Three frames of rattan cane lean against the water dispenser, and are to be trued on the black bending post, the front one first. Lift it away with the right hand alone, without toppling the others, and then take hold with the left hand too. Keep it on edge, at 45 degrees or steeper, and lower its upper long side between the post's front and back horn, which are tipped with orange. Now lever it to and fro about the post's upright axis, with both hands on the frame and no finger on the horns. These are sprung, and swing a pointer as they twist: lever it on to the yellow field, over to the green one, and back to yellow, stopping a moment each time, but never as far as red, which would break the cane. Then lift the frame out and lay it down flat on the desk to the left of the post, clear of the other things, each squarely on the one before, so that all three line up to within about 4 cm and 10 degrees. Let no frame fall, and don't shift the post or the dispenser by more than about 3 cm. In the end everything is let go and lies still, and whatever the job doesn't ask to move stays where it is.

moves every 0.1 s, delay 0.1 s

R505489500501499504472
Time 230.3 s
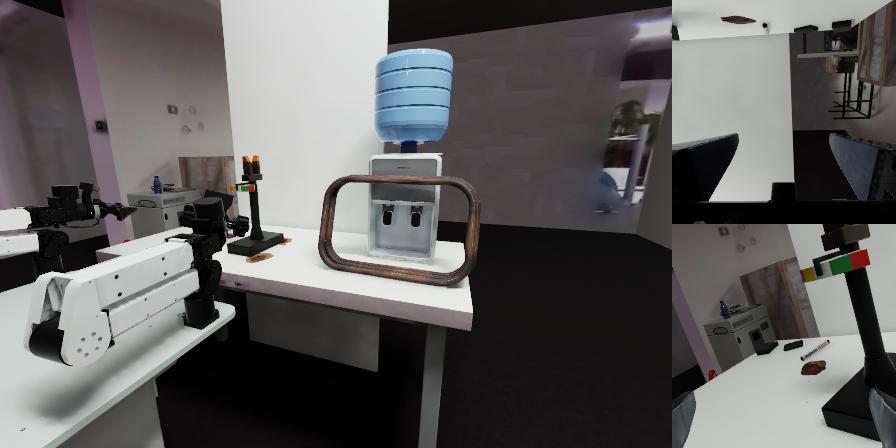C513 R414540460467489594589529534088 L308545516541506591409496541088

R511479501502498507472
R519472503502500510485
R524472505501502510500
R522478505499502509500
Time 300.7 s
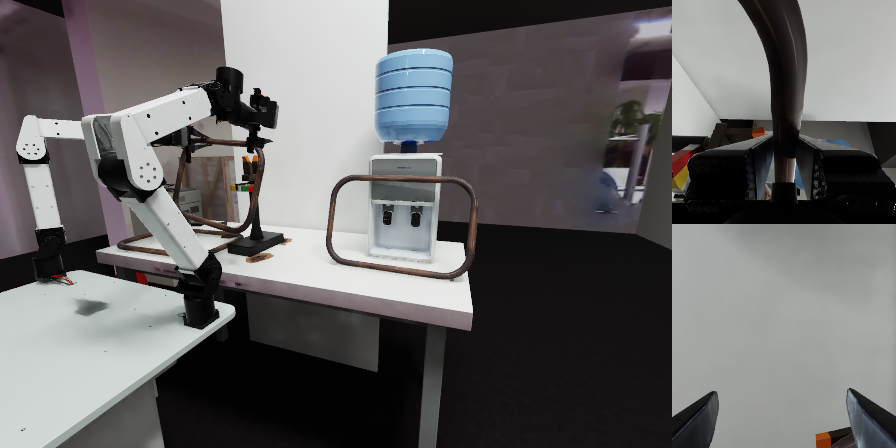C513 R456481480539520590485598484065 L380486542582509557509400504020

R520501497503497497500 L485501500501505499490
R520503500503497497500 L485501500500505499490
R527506501503498497500 L481503500500506500490
R533509501502498497500 L476504501500506500490
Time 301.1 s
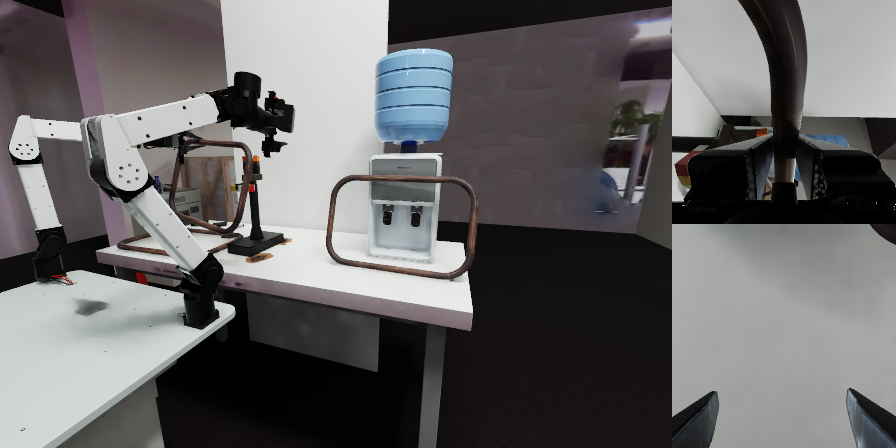C513 R469483477541516590488599487065 L371487544585508552507400504020

R521506502502497497500 L484503500500504500490
R520506503502497497500 L485504499500505500490
R527508503502498497500 L481505500500506500490
R534512503502498497500 L475506503500506500490
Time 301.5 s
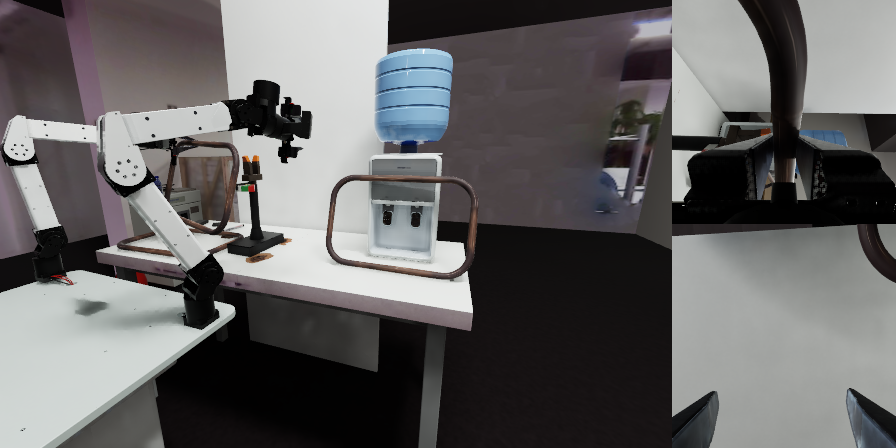C513 R478486477541514590490599489065 L364487545587508549507400503020

R521507503502497497500 L484504501500504500490
R520506503502497497500 L486505501499505500490
R526507503502497497500 L482507502499506500490
R534513502502498497500 L476509505499505501490
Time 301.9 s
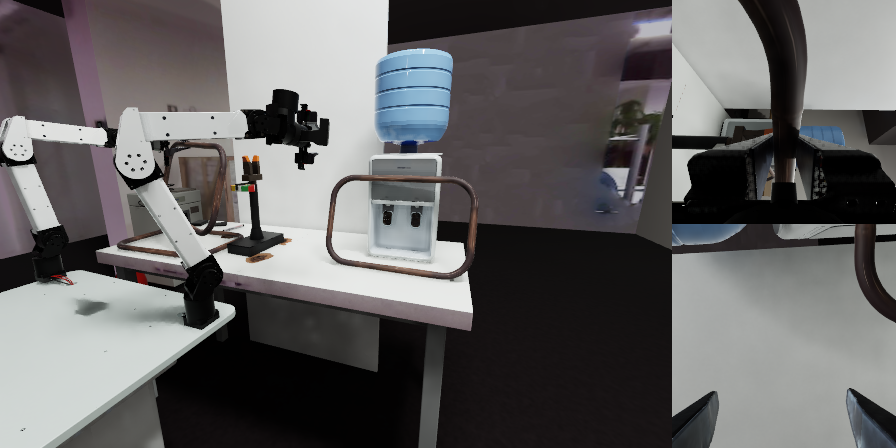C513 R489490478541512591492599490065 L356488547589507546506400503020

R520509502501498497500 L484507502499503501490
R519506502502498497500 L486507502499504501490
R526507503502497497500 L482508505499505500490
R534512502502498497500 L477510508499504501490
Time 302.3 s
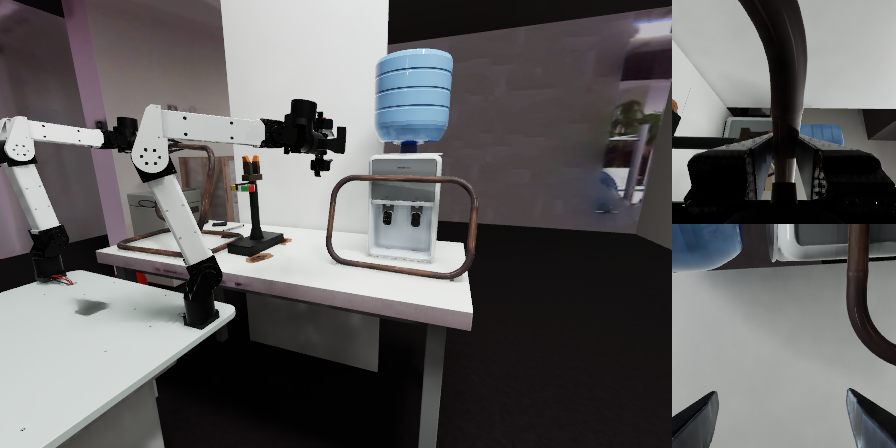C513 R500495478541511591493599491065 L348489550590506544506400502020

R520506502502497497500 L486511506498503501490
R519502502502497496500 L487512506497503501490
R525505503502497496500 L483512508497503501490
R533511502502498497500 L477513513497502501490
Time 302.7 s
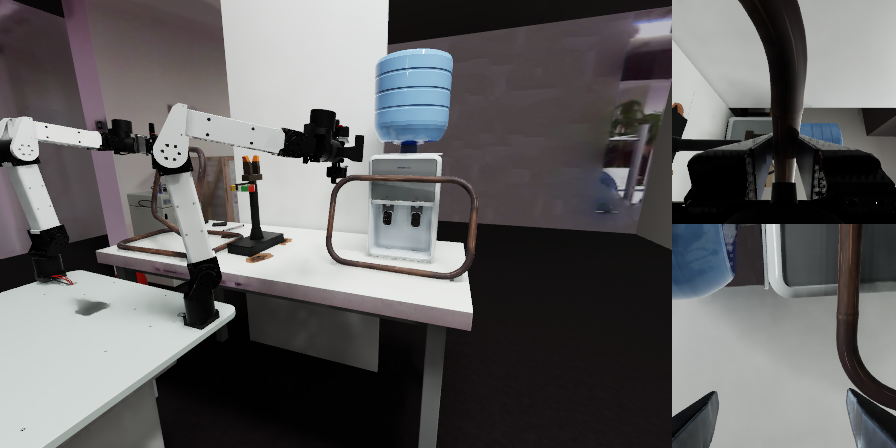C513 R513500479540509591495600493065 L339491554591506542506400502020

R520506501502498498500 L486510508498502501490
R519503502502497497500 L486509505498501500490
R525504503502497497500 L481509505497501500490
R533512502502498498500 L474512509496499500490
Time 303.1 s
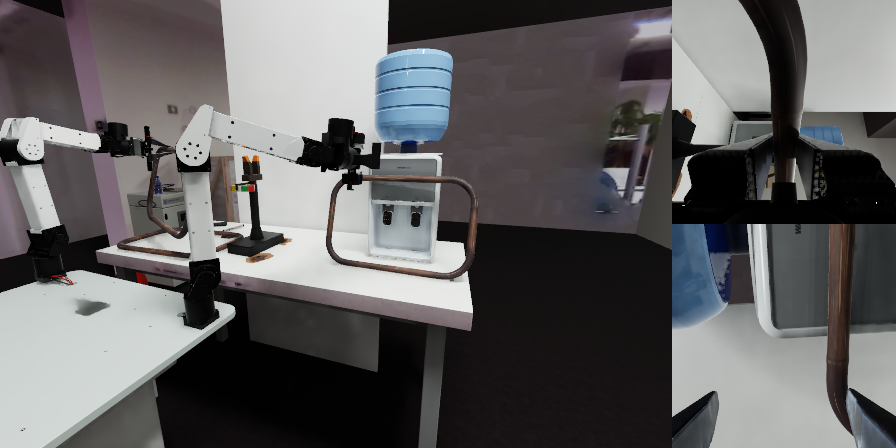C513 R523504479540507592496600494065 L331493557590506543506400501020

R520508501501498498500 L484512507496499500490
R519504501502497497500 L485513501496498500490
R525504502503497497500 L481515498495496500490
R532511502502498498500 L474516498494493500490
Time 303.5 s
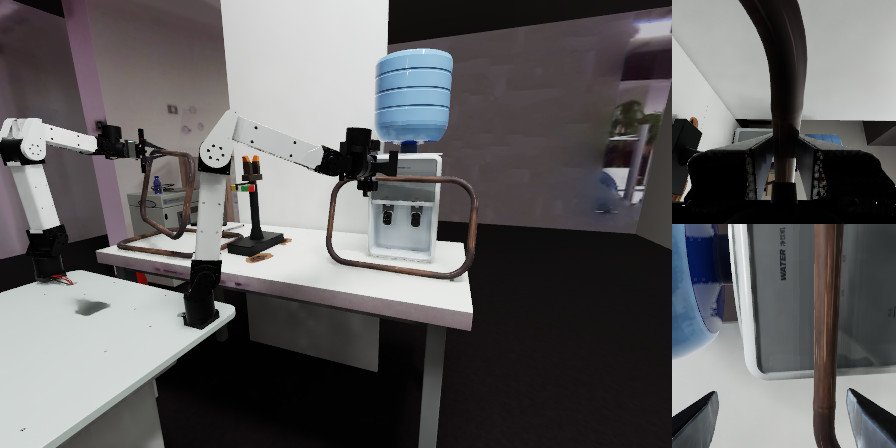C513 R532508480539505592497600495065 L324496560588507547506400503020

R520508501 L484511497496496500490
R519505502502497498500 L486511494495495500490
R525505503502497497500 L483513492494493500490
R530512502502498498500 L480514491494491500490
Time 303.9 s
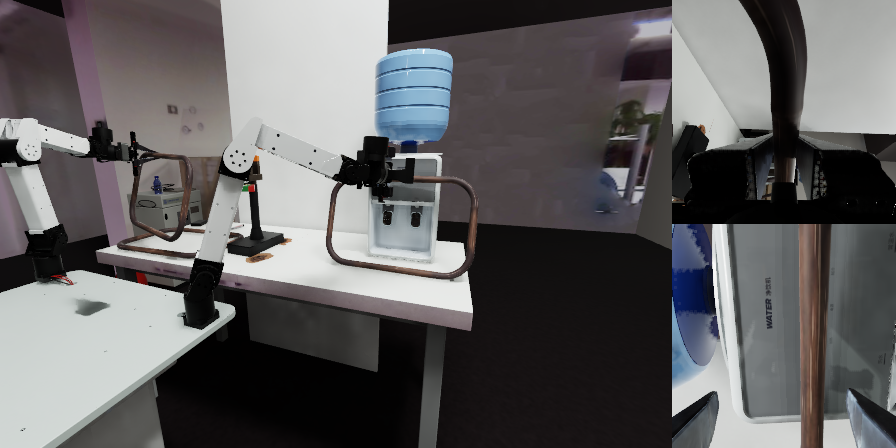C513 R545512481538503592498600497065 L316498558583508555506400505020

R521509500 L486513494494493500490
R516503501502498498500 L491512494494495499490
R514500502502497498500 L494511493495496499490
R514503501501498498500 L494510493495496499490
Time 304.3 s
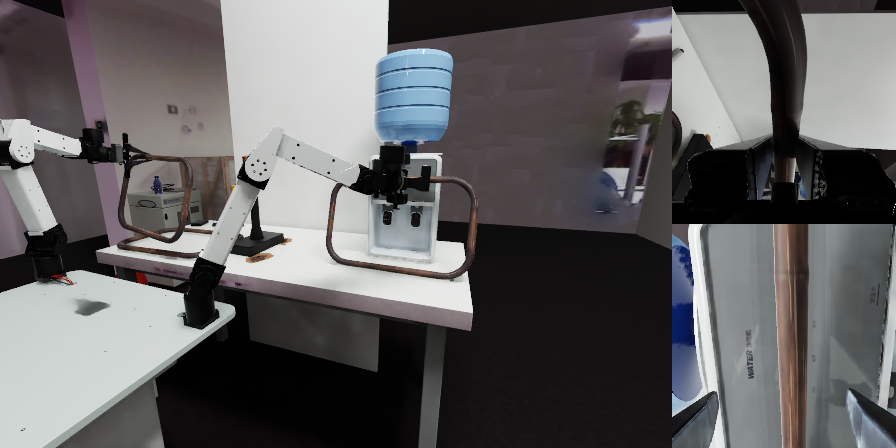C513 R553516480539502592499600498065 L311500556578509561506400507020

R511505501 L495508495496497499490
R509503501 L496508496496498499490
R507502501 L496509496496498499490
R505502501 L497508496496498499490
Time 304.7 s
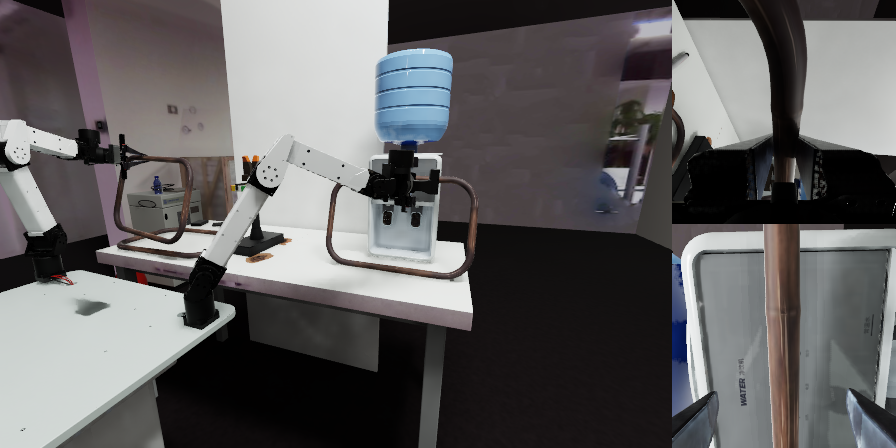C513 R558518480539501592499600499065 L309501554576509564506400508020

R505502501501498499500 L498508497496499499490
R505502501 L498508497496499499490
R505502501 L497508497495499499490
R502500501 L498507498495499499490
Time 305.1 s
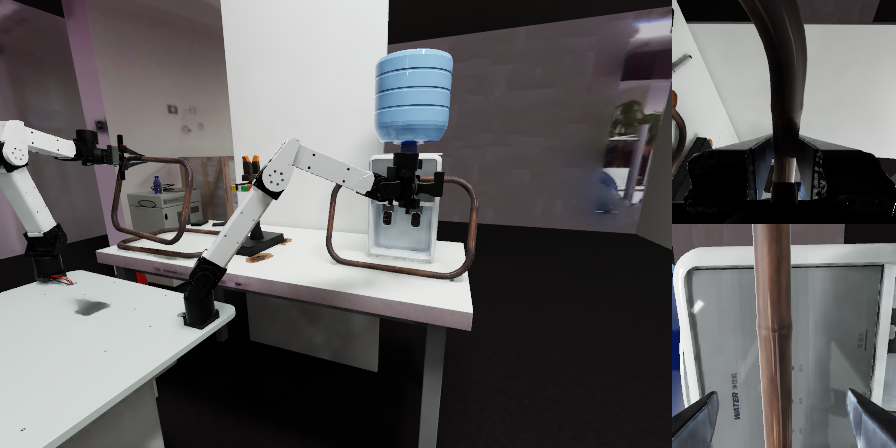C513 R561519480539501592500600499065 L308502552575509566506400508020

L500508499495499499490
R498498501 L500508499496500499490
R498498501 L501508499496500499490
L501507499496501499490
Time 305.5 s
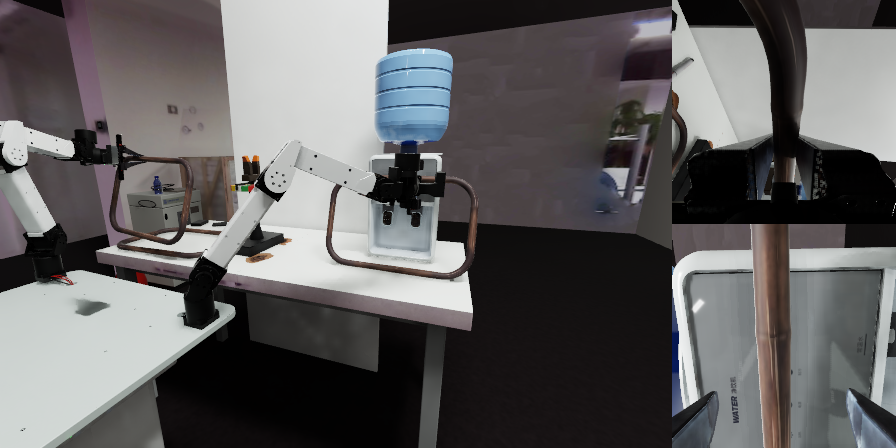C513 R561519481538500593500600500065 L307502552573510567505401509020

L501505499497501499490
L501504499
L501502499
hold
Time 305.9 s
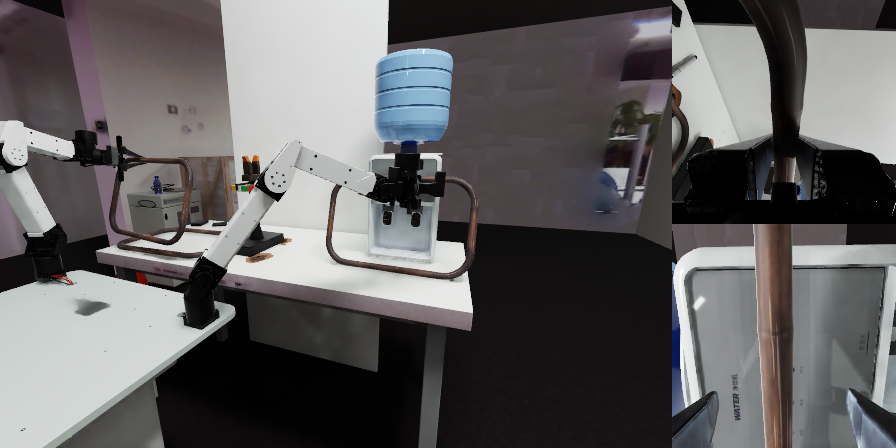C513 R561519481537500593500600500065 L308503552574511567505401511020

hold
hold
hold
L501510509494496502490
L502520518489493504490
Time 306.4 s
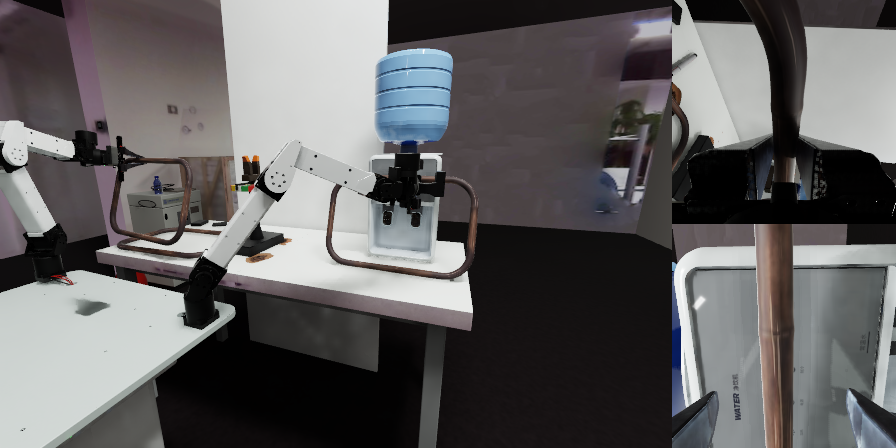C513 R561519481537500593500600500065 L308504552574512566505401513020

L505526526487491506490
L508526528487491507490
L507518521491494506490
L508517520491495506490
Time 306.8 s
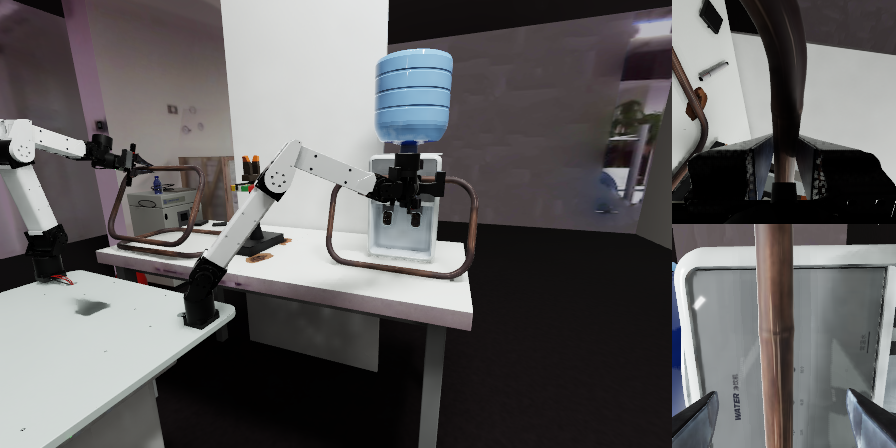C513 R561519481537500593500600500065 L311515562566530569509406533020

L511518522489496506490
L512519522489496506490
L511522520489496505490
L511524521488497505490
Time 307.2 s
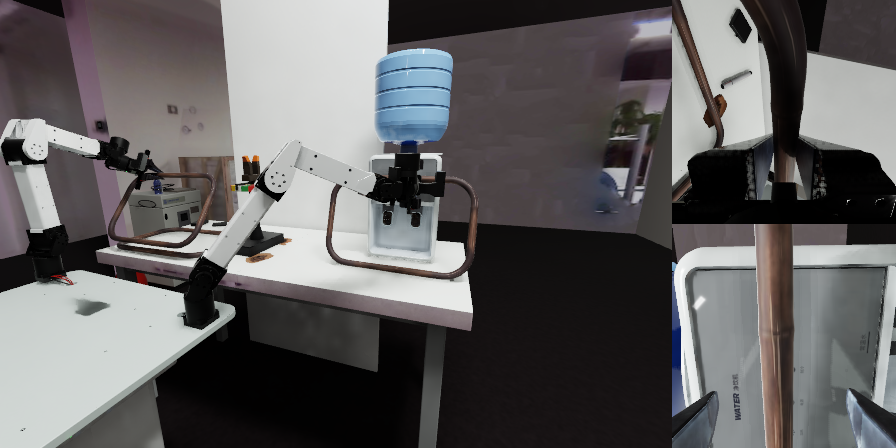C513 R561519481537500593500600500065 L315522569561543567513411545020

L511523520488498505490
L509525519488499505490
L509526518487499505490
L508528518487500505490
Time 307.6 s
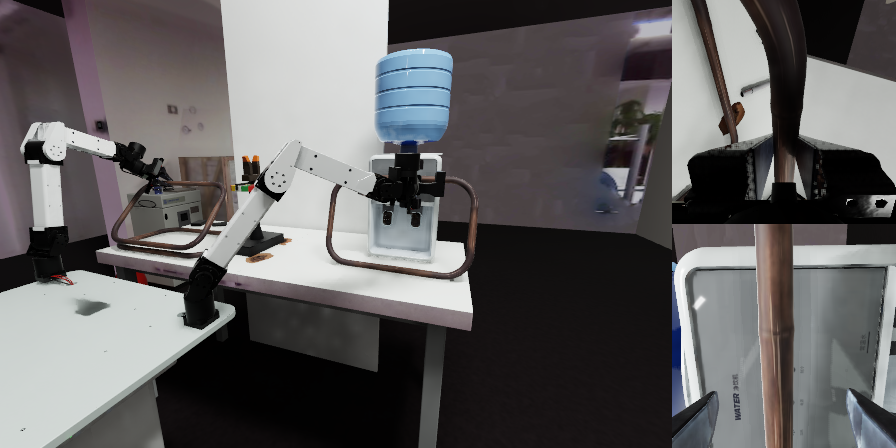C513 R561519481537500593500600500065 L319533579556558559517422561019

L507530516487500505490
L507532515487500504490
L507532513488501504490
L507534512488501505490
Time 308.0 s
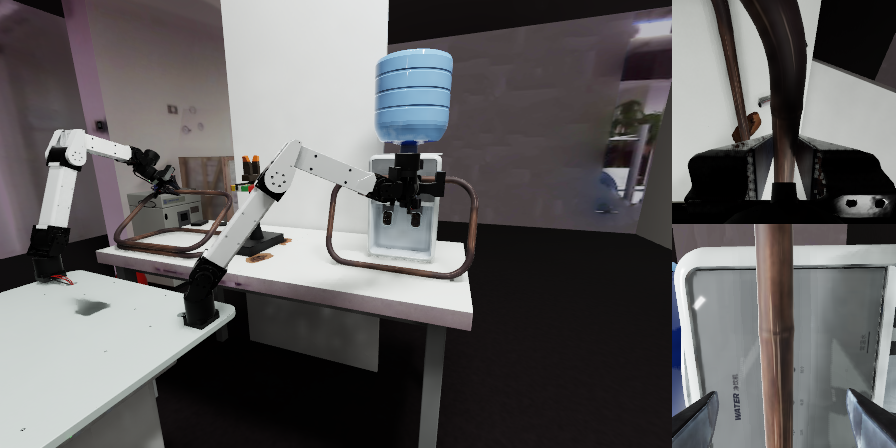C513 R561519481537500593500600500065 L321545586553570549520434572019

L507536512488501505490
L506534510489501505490
L506535509491502505490
L506536510492503505490
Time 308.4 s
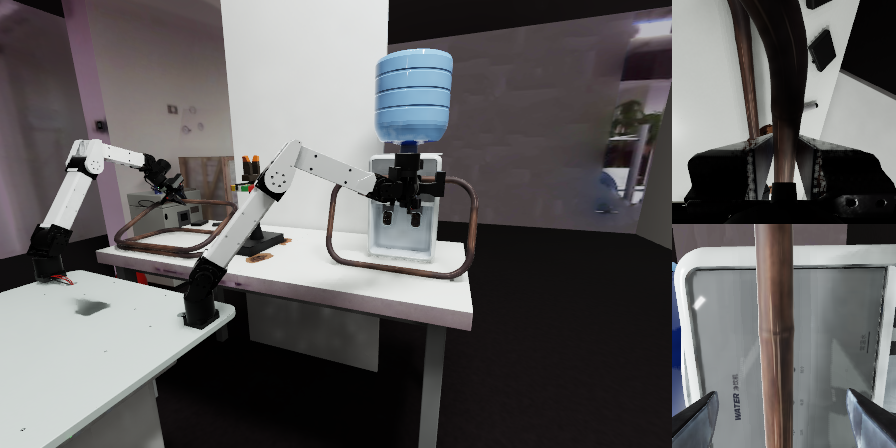C513 R561519481537500593500600500065 L323557591550578538522446581019

L505533509494503505490
L505534507495504505490
L505536506495505504490
L504531505497505504490
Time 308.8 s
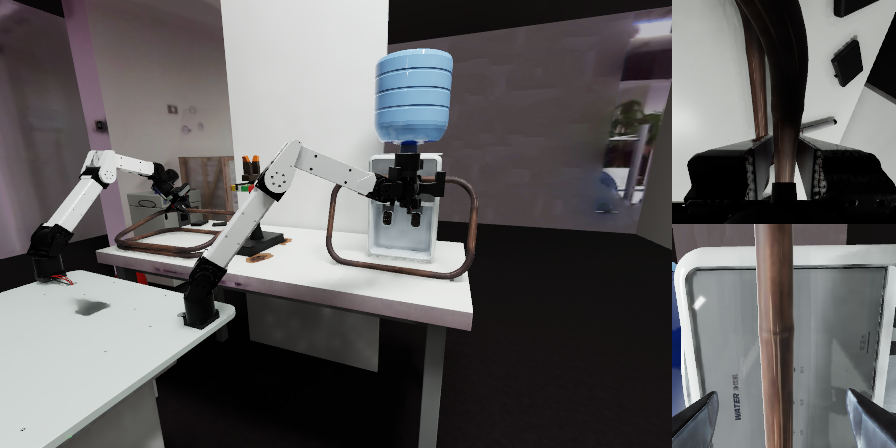C513 R561519481537500593500600500065 L324568595548582531524453585020

R505501509500501501485 L503530502497505504490
R510502517499502502485 L503530502497505504490
R512501528499502502492 L503528501498504503490
R512499532 L503523500499504503490
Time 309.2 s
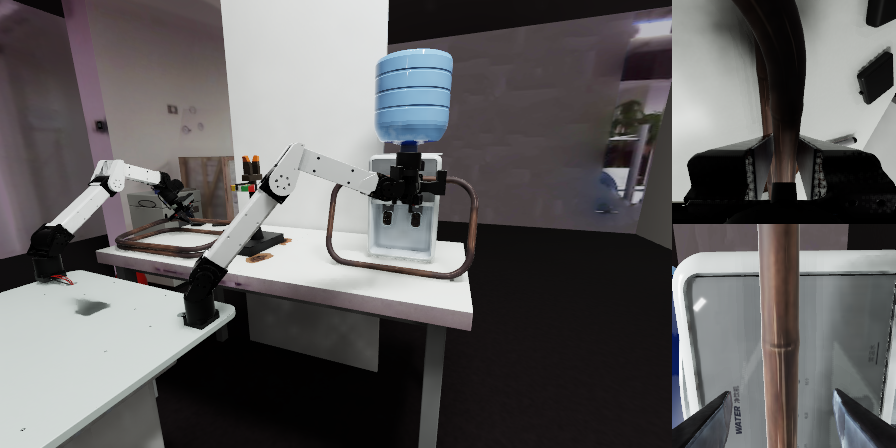C513 R563518485538500593501600500051 L325580597547585525527460588020

R509499525500500500500 L503511500500505502490
R507501517 L501504500501504502490
R505502508500501501490 L501500500503504501523
R503502502500502501490 L501498501503504501523
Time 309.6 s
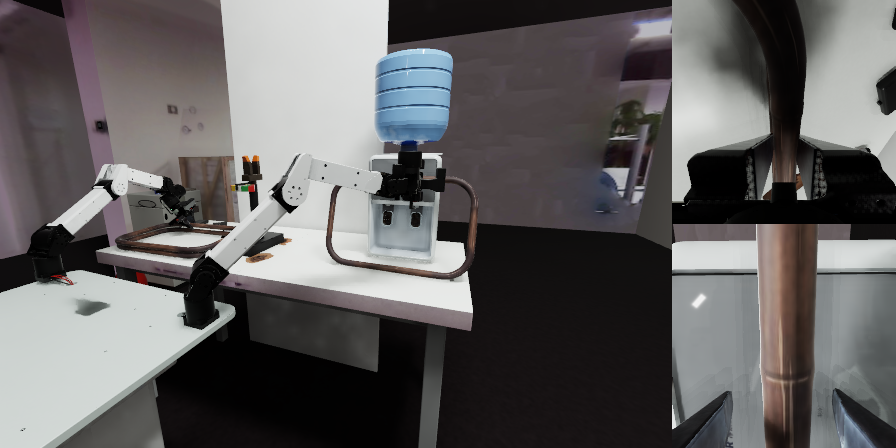C513 R566518494537499593501600500048 L325585596546586522528462588022

R501501500500501501494 L501498500502503501518
L500498498501503501500
L500500497
L500500497
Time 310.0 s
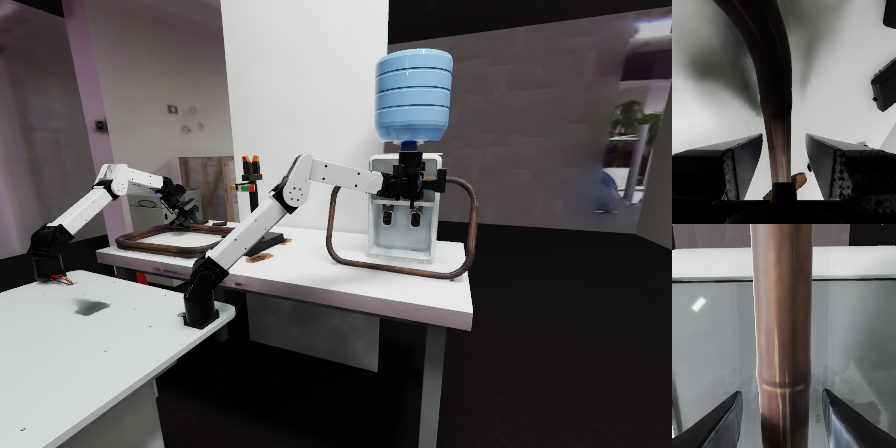C513 R566518494537499593501600500041 L325585597547585523530460587042

hold
R501501500499501500460 L500494501502500500518
R500501500499500500460 L501488504504500499518
R495494494500500500475 L501480505508500497510
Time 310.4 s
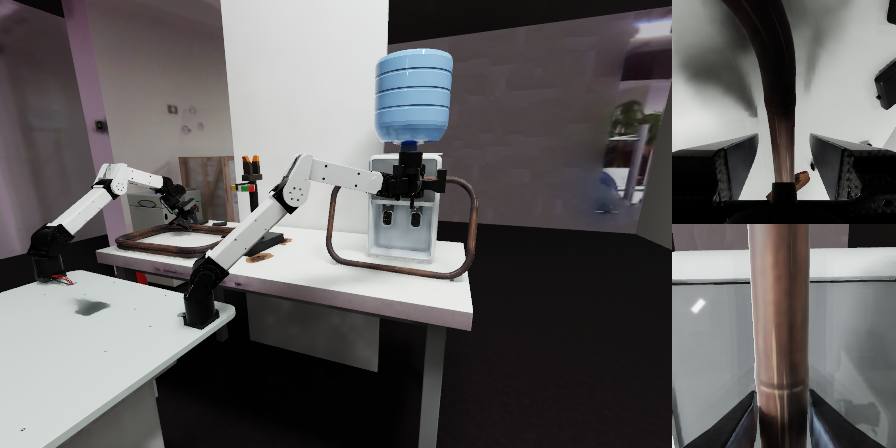C513 R567518494538500593500600500023 L325584596547585523531460586054

R490486488501499500481 L500475503510500496500
R486481481500498500481 L498467498512500495500
R484476477500498499481 L496463494513500494500
R486473479 L496467495512500494500
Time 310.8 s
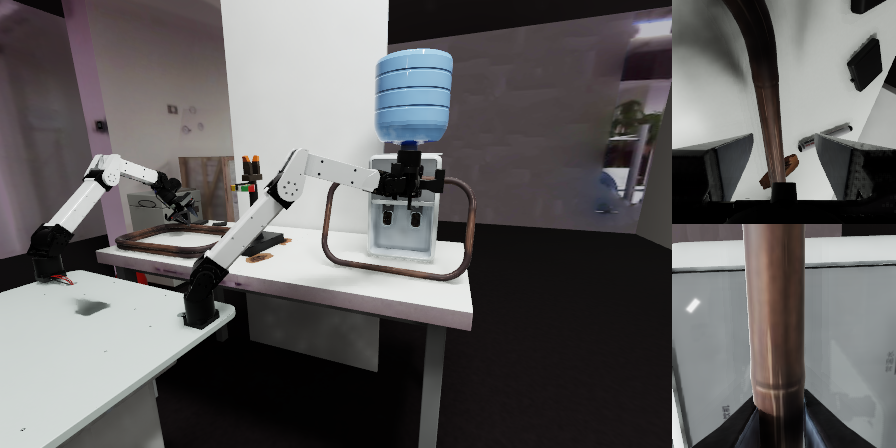C513 R564518490537503593497600498020 L325575595550580532529449581059

R482471481501500497490 L496469492511500495500
R477473482500500498490 L495470486510500496500
R474473481 L495466484510500496500
R468476485499499499490 L497467481510500496500
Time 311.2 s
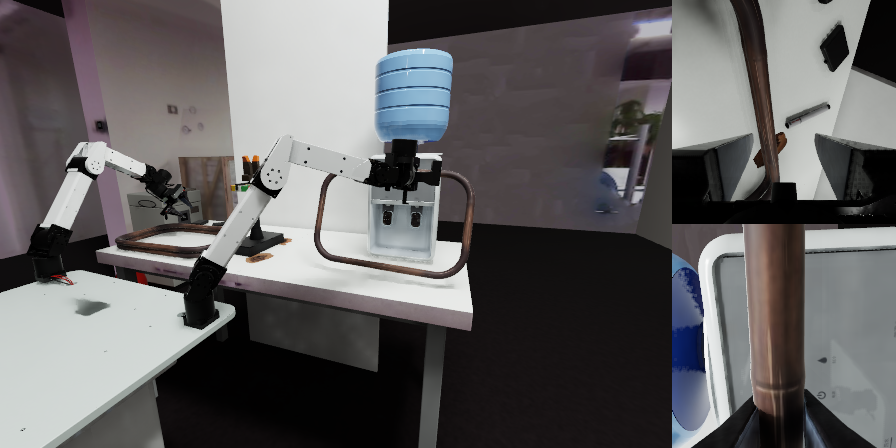C513 R558512482539504592496600497020 L323563589554573542526438574059

R464482490498499500490 L498473477509501496500
R461485493498499501490 L500475474508501496500
R475488497 L500484486505500497500
R475490499499499500490 L502485485505500498500
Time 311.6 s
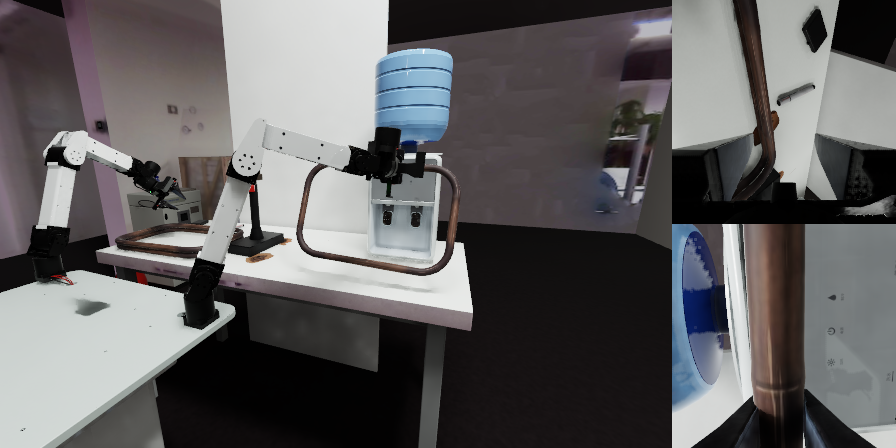C513 R546507478538507592494600494020 L323552580557566549525430567059

R468493500498499502490 L502486477504500498500
R460492501497499503490 L502480472506500498500
R472489502 L501485484505500498500
R474492500498499500490 L501488484504500498500
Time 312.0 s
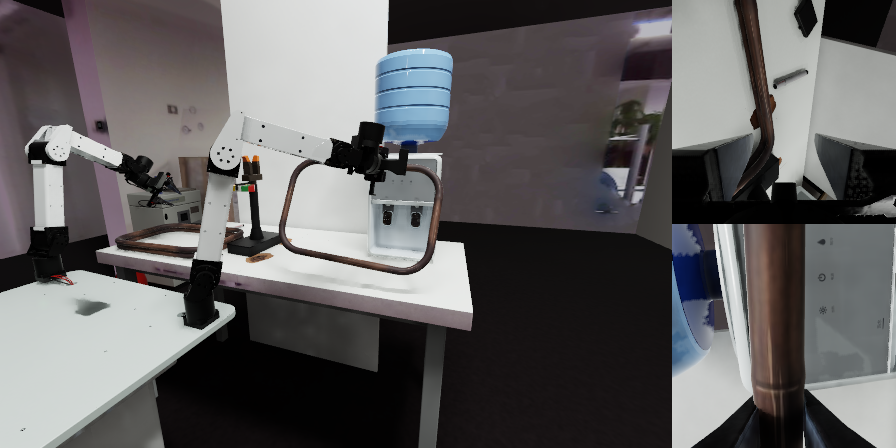C513 R534507478536512592490599491020 L324545570559562552524425562059

R469496499498500501490 L502487477504500498500
R461494499497500503490 L504481471505500497500
R473491501 L502487484504500498500
R475493501499499501490 L501489484504499499500
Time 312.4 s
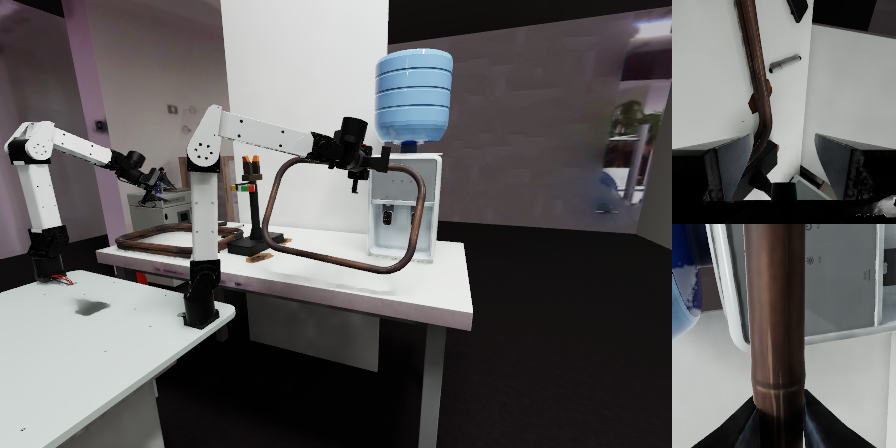C513 R521506478535518592487598486020 L325539560561557555523421557059

R470496501498500502490 L501487476504499499500
R461494502498500503490 L502481471506499498500
R459491504498500502490 L500481473506499498500
R462492504 L500483474506499498500
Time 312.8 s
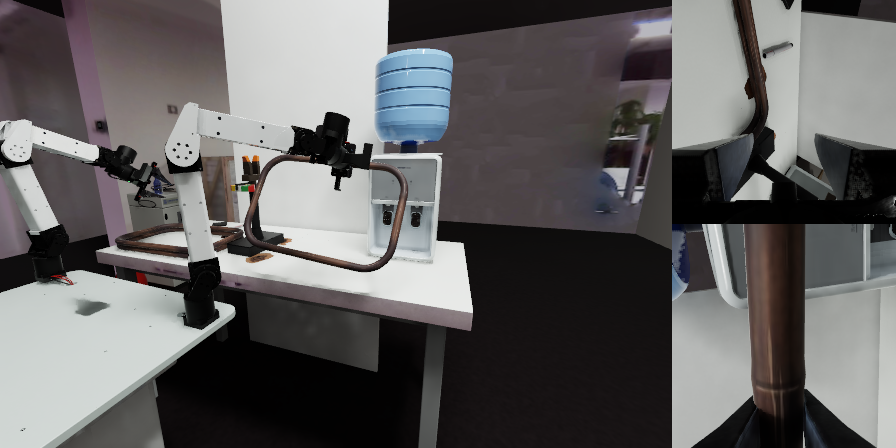C513 R510506479535522591484597483020 L326533550563553557522417552059

R463494504498501502490 L500482474506498498500
R464493506499501502490 L502481475506498498500
R464491507499501502490 L502480476507497498500
R465491508499502502490 L503480478507497499500
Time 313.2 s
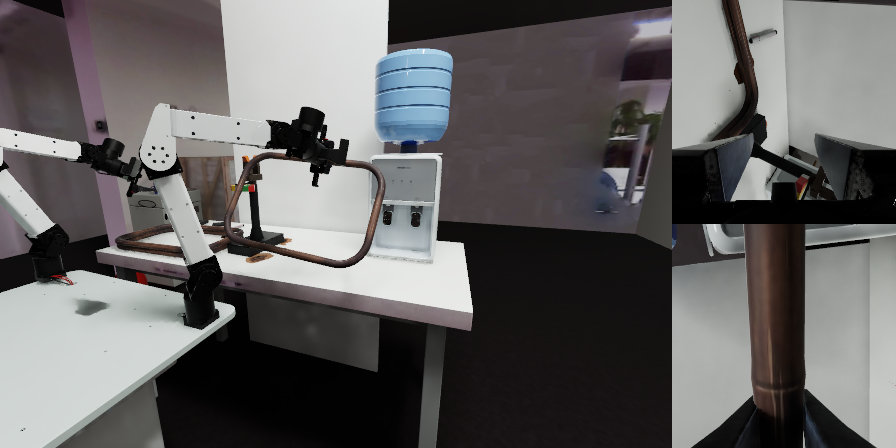C513 R495504481535526590482596479020 L327524538565545561520412543059

R466491510 L506478480508497498500
R467491512 L508476482509497497500
R468490513501502501490 L509475483509497497500
R469489514 L512472486510498497500
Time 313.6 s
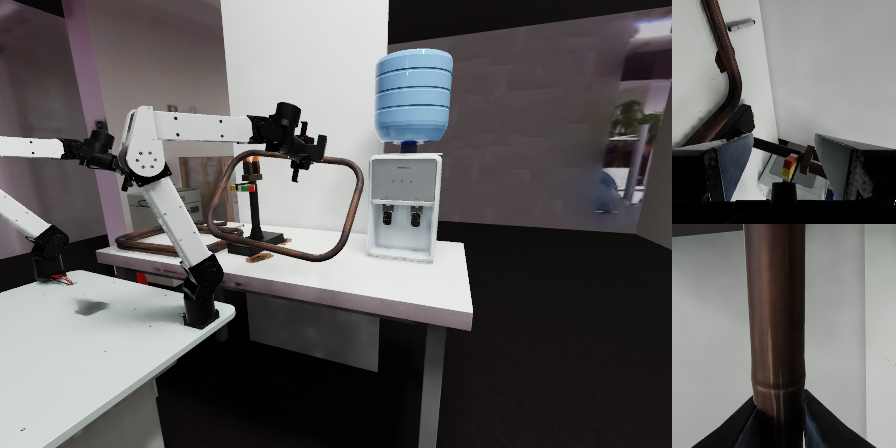C513 R481502485536529589481595477020 L331515528566536566518407532059

R470488515502503501490 L515472488511498496500
R470486516502503500490 L517469490512498495500
R481486510503502500490 L510476496508497496500
R482486511504502500490 L512477497508498496500
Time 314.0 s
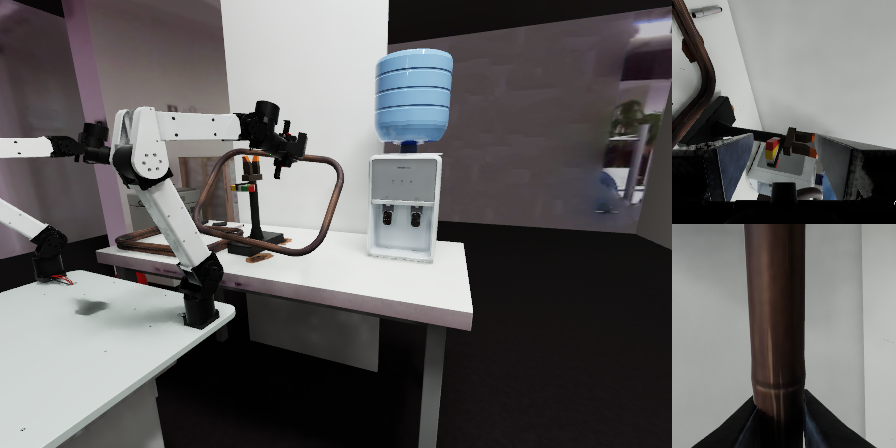C513 R469501491536530588480595475020 L338506521569525568515403520059

R478487516503502500490 L518473494509499495500
R471485521503501500490 L522468491511500494500
R481488514503501500490 L515475497509498496500
R482489514503502500490 L517479499508498496500
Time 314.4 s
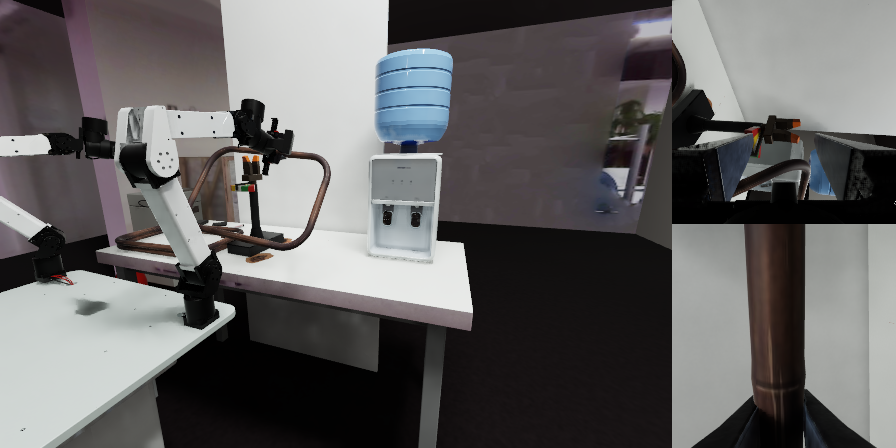C513 R459499497537530588481595475020 L345498516572514568511401509059

R478488519503502500490 L524479498508499496500
R472488524504502501490 L530475496508500495500
R482489516504502501490 L520480499506499496500
R483489516504502501490 L521485504505499496500
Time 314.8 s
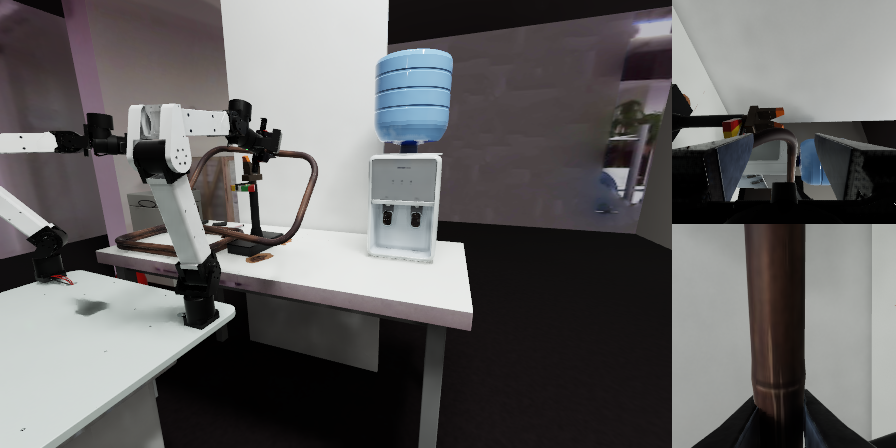C513 R448498504537531588481595475020 L355491513574506567508400499059

R480487520504503501490 L528487506504499497500
R473488525504502501490 L535488506504499497500
R482491517504502501490 L522489505503499497500
R486490515504502501490 L519492508502498497500
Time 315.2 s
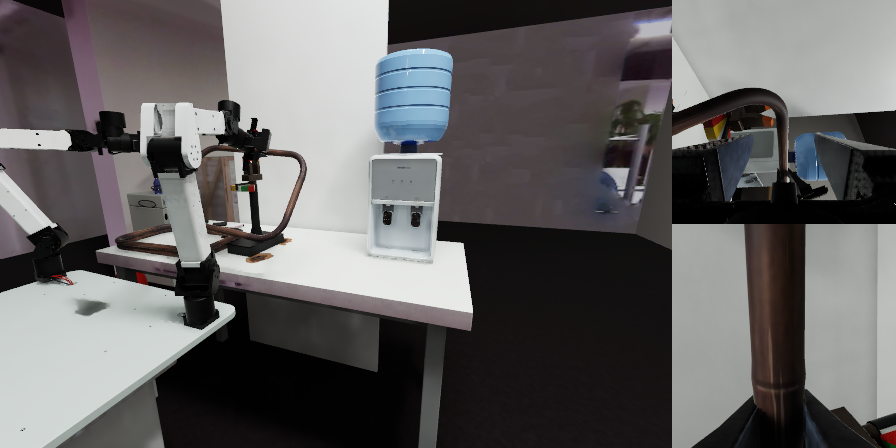C513 R440497511537530588481595475020 L365489514576503565508400496059

R484487518504501501490 L522494511502498497500
R477487522504499501490 L527497513
R476490521504499502490 L525497513
R486491513503500501490 L515495509501498498500
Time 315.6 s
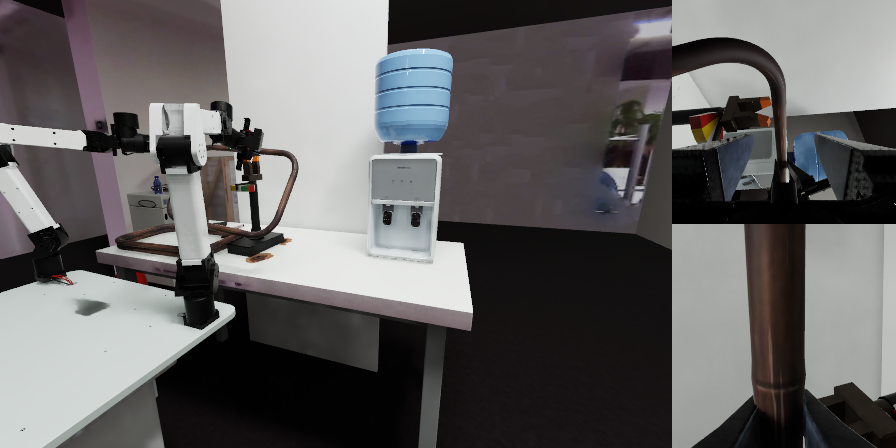C513 R430496519536530588482595475020 L376489518576502565507400495059

R497491505504502501490 L514496509
R502490500504502501490 L516496509
R503490500504502501490 L517499510
R502490501504501502490 L514498509
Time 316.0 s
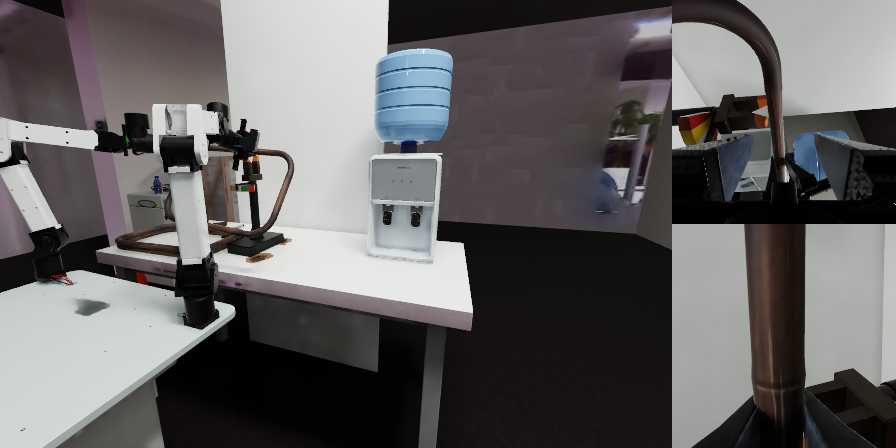C513 R429497520537530588482595475020 L381489520576502565507400495059

R502490501504501502490 L510497508
R501490501504501501490 L508496507500497499500
R500493501503500501490 L508496507
R501495500 L507498506
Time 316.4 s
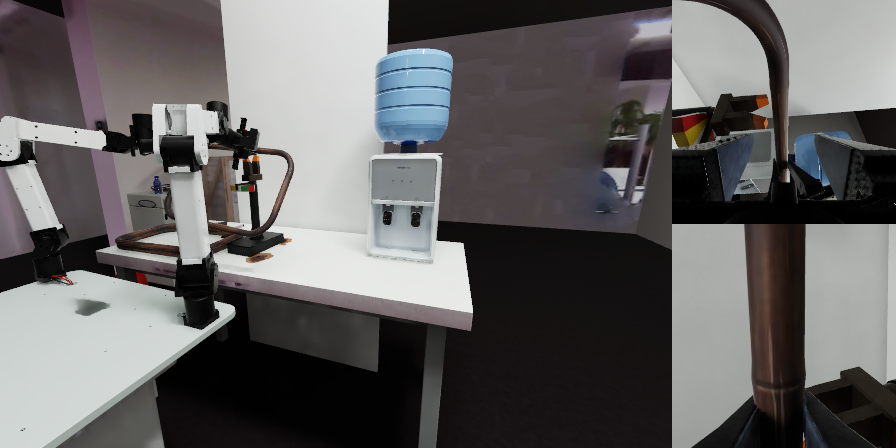C513 R429495520537529588481595477020 L385489521576502565507400495059

R500496500 L507501506
R500497500 L507500507
R500498500 L504498506
L502497504
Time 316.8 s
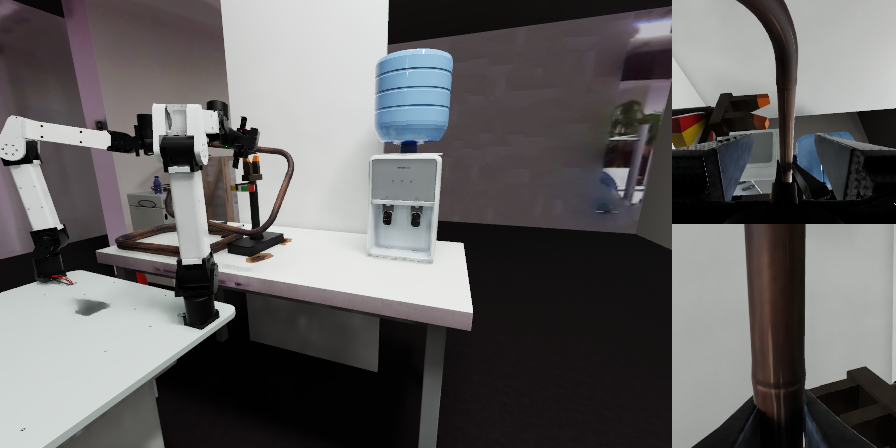C513 R429494520537528589481596478020 L387490522576503565509400495059

L500496504
L500496504
L500496504
L500496504
L500498503
